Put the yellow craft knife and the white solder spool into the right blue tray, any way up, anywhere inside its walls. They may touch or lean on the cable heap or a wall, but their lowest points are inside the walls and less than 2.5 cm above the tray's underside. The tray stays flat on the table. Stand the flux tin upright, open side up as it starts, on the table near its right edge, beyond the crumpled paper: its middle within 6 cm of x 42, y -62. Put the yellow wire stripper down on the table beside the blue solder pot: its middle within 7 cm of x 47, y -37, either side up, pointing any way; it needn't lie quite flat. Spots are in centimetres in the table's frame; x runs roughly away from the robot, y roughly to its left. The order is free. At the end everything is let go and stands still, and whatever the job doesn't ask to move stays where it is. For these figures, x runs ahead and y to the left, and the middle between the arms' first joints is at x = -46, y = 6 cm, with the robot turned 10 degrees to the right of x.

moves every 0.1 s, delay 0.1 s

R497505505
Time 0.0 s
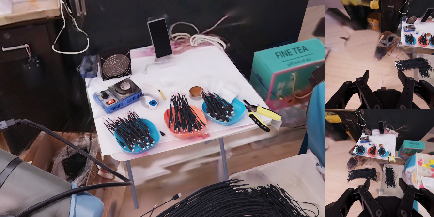C543 R592646432475587543587500550088 L432649346479589541587498549087

R493509511500499500500
R485522525499497499500
R478531536499496499500
R472541546498496499500
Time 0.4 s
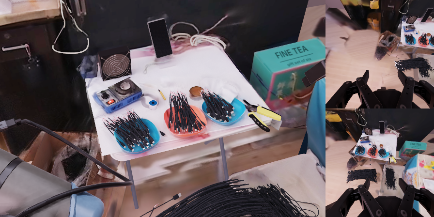C543 R589651438475587542586500552088 L432649346479589541587498549087

R470543549498495499500
R470545551498495498500
R470545551499495498500
R469544552499495499495
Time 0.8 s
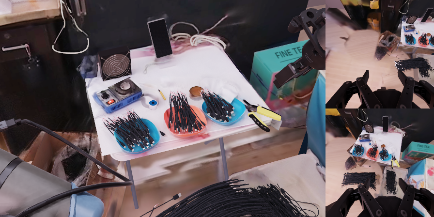C543 R578667456474589538582500557088 L432649346479589541587498549087

R468544552499495499495
R469545552498495499495
R469545551498495499500
R469545552498495499500
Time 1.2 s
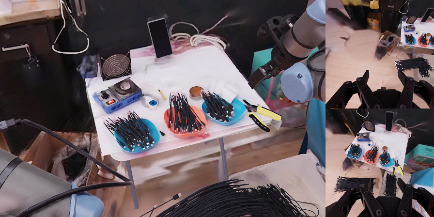C543 R567683476473590535579500562083 L432649346479589541587498549087

R468544552499495499500
R469544552499495498500
R469545552499495499500
R469545552498495499500
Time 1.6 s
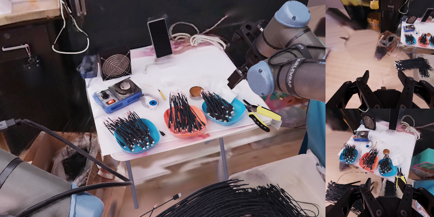C543 R556699495472591532574499567083 L432649346479589541587498549087

R469545552498495499500
R469545551499495498495
R470546551499495498495
R472542547499495499495
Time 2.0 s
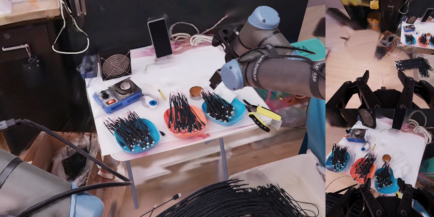C543 R545716514472592528570499572080 L432649346479589541587498549087

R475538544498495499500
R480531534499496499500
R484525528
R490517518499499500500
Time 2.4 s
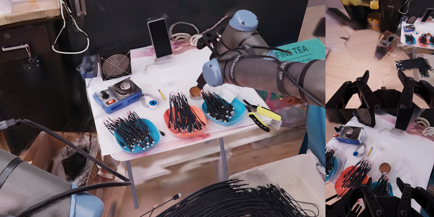C543 R537729529472593525566500575078 L432649346479589541587498549087

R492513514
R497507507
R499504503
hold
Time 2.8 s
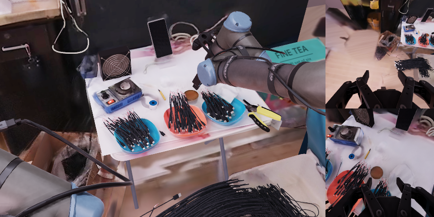C543 R534733534471593524565500576078 L432649346479589541587498549087

hold
R496501500500491500500
R492502499500482500500
R487503498500472500500
R486504497500468500500
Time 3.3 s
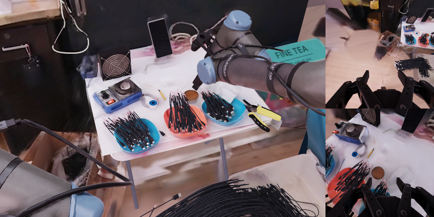C543 R532733533468593520553500585078 L432649346479589541587498549087

R484506497500465500500
R484507497500465500500
R488518498500472500500
R492527498500480500500
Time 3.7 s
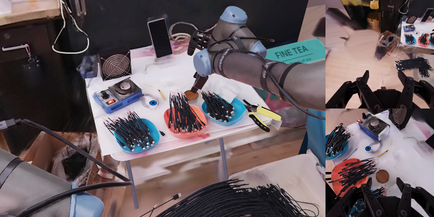C543 R527735532463593506518500598078 L432649346479589541587498549087

R497532499500491500500
R498529500500497500500
R499521501
R500515500
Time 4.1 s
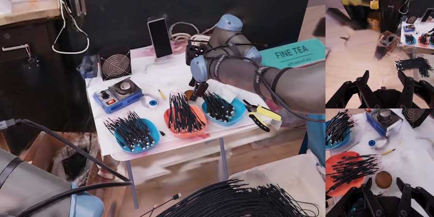C543 R525745532462593500501500600078 L432649346479589541587498549087

R500507500
R500504499
R500502500
R500502500
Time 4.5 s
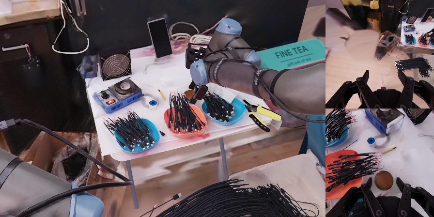C543 R525748532462593500501500600078 L432649346479589541587498549087

R500501500500500500460
R500502500500500500460
R500501500500500500460
R500501500500500500460
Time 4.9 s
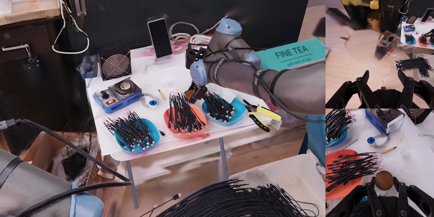C543 R525748532462593500501500600059 L432649346479589541587498549087

R500502500500500500460
R500502500500500500460
R500502500500500500460
hold
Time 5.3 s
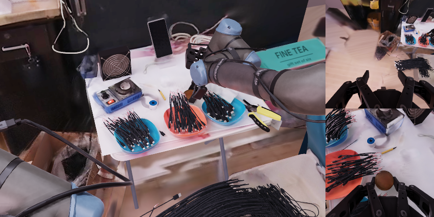C543 R525748532462593500501500600058 L432649346479589541587498549087

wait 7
R500497505
R500492510
R499476512
R499463510
R503459513500505500490
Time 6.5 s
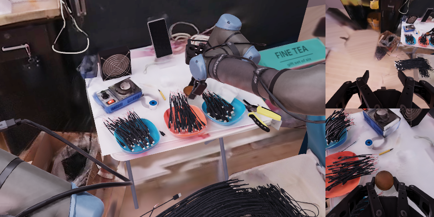C543 R525744535463593500501501600058 L432649346479589541587498549087

R508459518501511500490
R518473528501524500490
R524484535501532500490
R529494541500537501490
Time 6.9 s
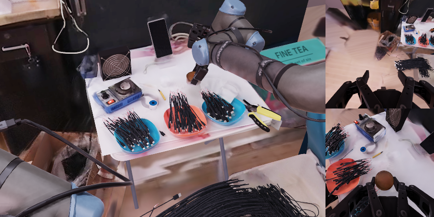C543 R528733540463593505514500599058 L432649346479589541587498549087

R529496541500536501490
R530499541500536500490
R530499540500536500490
R530499541500537500490
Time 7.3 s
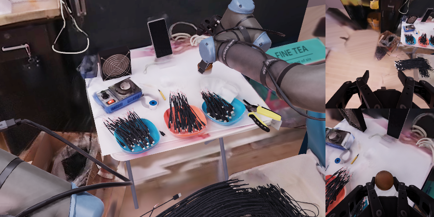C543 R540732557471593523562500578058 L432649346479589541587498549087

R530499541500537500490
R530506542500533500490
R531512541500529500490
R526519534500519500490
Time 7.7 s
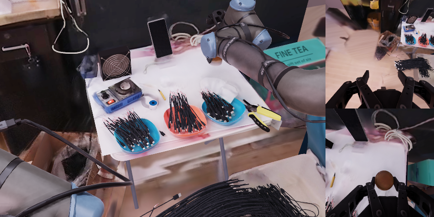C543 R551733571484593533590500544058 L432649346479589541587498549087

R521519527500512500490
R513516516500504500490
R508511511
R503505504
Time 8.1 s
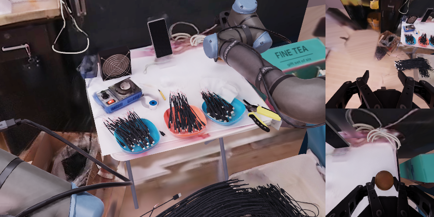C543 R559739580489593535595500530058 L432649346479589541587498549087

R502501502
R501499500
R501498501
R500497501
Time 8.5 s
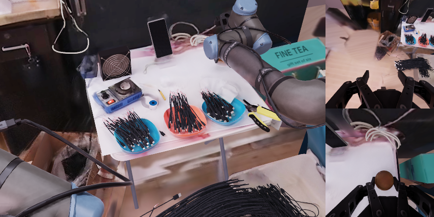C543 R559741581489593535595500530058 L432649346479589541587498549087

R500497501
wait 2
R500508500
R500516500
R500520500
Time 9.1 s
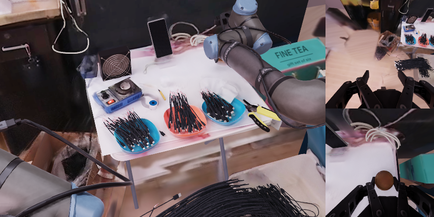C543 R559741581489593535595500530058 L432649346479589541587498549087

R500520500
R500513500
R500508500
R500503500500500500516
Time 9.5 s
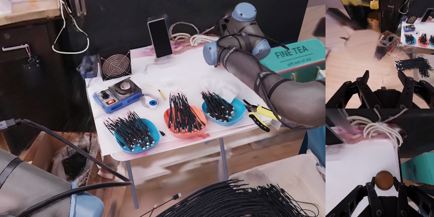C543 R559746581489593535595500530058 L432649346479589541587498549087

R500503500500500500516
R501503500500500500516
R501502499500500500511
R500502500
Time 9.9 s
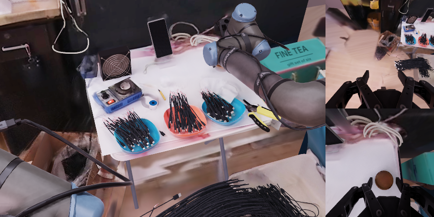C543 R559747581489593536595500530074 L432649346479589541587498549087

R499500500
R499497501
hold
hold
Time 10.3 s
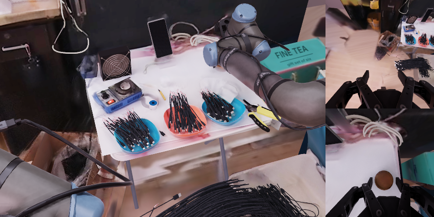C543 R559748581489593535595500530074 L432649346479589541587498549087

hold
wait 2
R499491500
R499485499
R491476492
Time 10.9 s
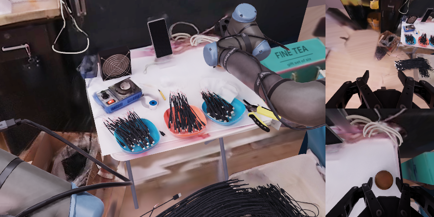C543 R559746581489593536595500530074 L432649346479589541587498549087

R483472486499499500500
R467480472498498499488
R457491463498498499488
R447498455498498499480
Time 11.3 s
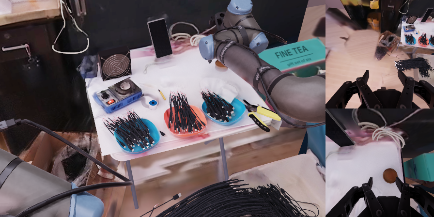C543 R551738575489593534595500532068 L432649346479589541587498549087

R446498455497497499491
R445499454497497499483
R445500453497497499491
R445500454498498499483
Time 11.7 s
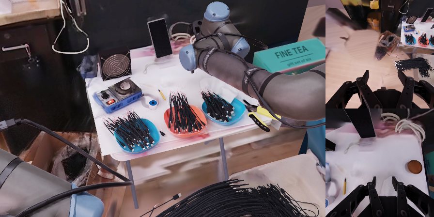C543 R531738558489595530594500535049 L432649346479589541587498549087

R446499455498498499491
R451500458498498499485
R456500461498498499493
R465500470498498499490
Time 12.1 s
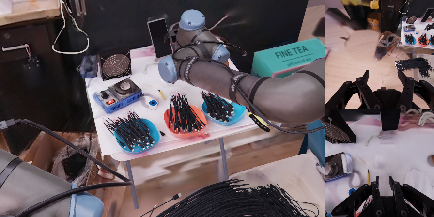C543 R511738543489595528593500537032 L432649346479589541587498549087

R471500475
R482500484499499499495
R487500488
R495500496
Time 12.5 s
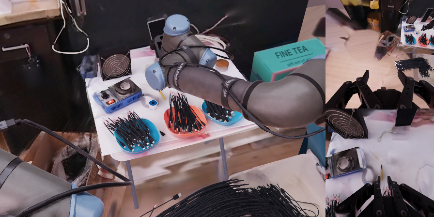C543 R501738535489596526592500539025 L432649346479589541587498549087

R497500498
hold
hold
hold
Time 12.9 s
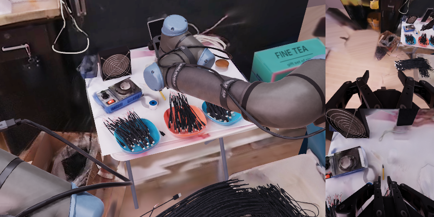C543 R500738534489596526592500539024 L432649346479589541587498549087

hold
R498507506
R496513511
R495525513
R498532510
R499528505
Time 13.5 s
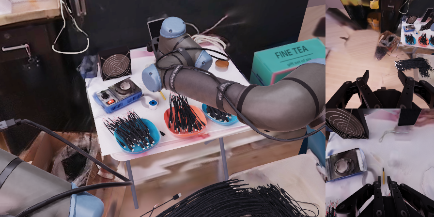C543 R499743537489596526592500539024 L432649346479589541587498549087

R500519502
R501509500
R501507500
R501504500
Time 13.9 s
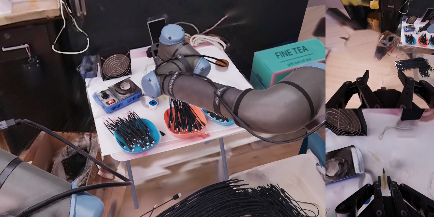C543 R499748538489596526592500539024 L432649346479589541587498549087

R501503500
R501503500499501500476
R501504500499501500476
R501503501499500500477
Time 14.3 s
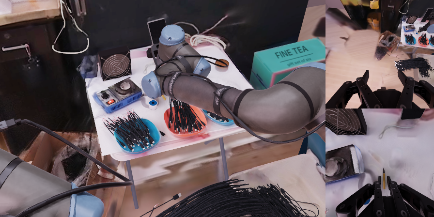C543 R499749538489596525592500539015 L432649346479589541587498549087

R501502500500500500493
R500501500500500500495
R500501500500500500495
R500501499500500499495
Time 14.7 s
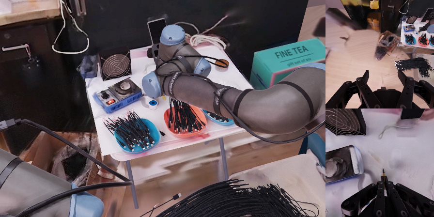C543 R499749538489596526592500538006 L432649346479589541587498549087

hold
hold
hold
hold
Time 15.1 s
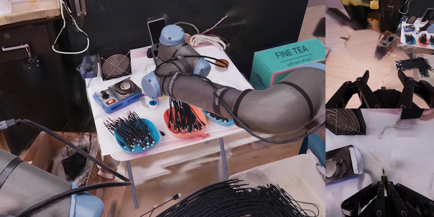C543 R499749538490596526592500538006 L432649346479589541587498549087

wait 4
R500494499
R500487499
R500468499
R498449501
R507442499499498500495
R516445496497495498495
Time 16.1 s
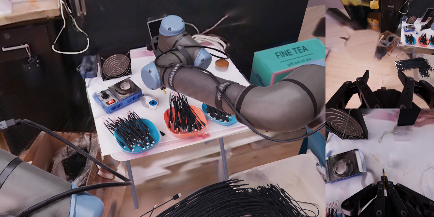C543 R499738538490596525592499539006 L432649346479589541587498549087

R537461491494490495495
R551474488492486493495
R564489485490483491495
R567493484489482491495
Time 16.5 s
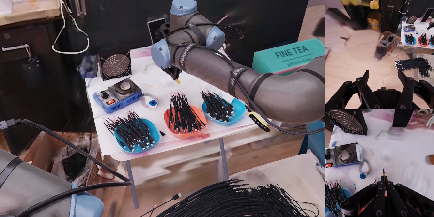C543 R513727534495599515586497551006 L432649346479589541587498549087

R569496483488482490495
R569495483488482491495
R569496484489482490495
R569496484489482491495
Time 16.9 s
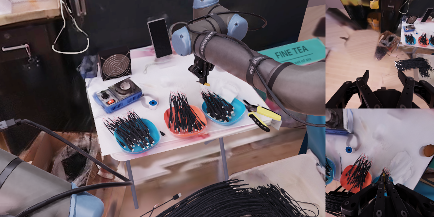C543 R538726527505600499572497570006 L432649346479589541587498549087

R561502486491484492495
R552509488492487493495
R536517492496492496495
R525520494498496498495
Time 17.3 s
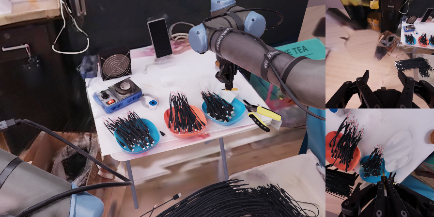C543 R560729521516598489557500582006 L432649346479589541587498549087

R512516497
R507510499
R503502501
hold
